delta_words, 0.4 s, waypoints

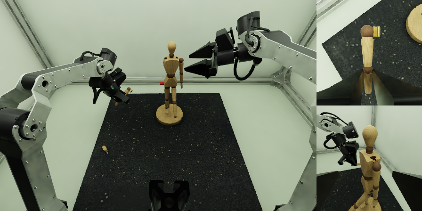R 102 283 485, -90 34 28, 30 1 95, 88. L -183 469 507, 10 92 38, 81 15 -57, 13. Camera 591, -2 71 70, 100 3 0

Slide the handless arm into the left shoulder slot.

R left 1 up 3 near 2 tipaway 0 close 1 L right 58 up 58 near 4 tipaway 25 ccw 3 tipright 7 close 13
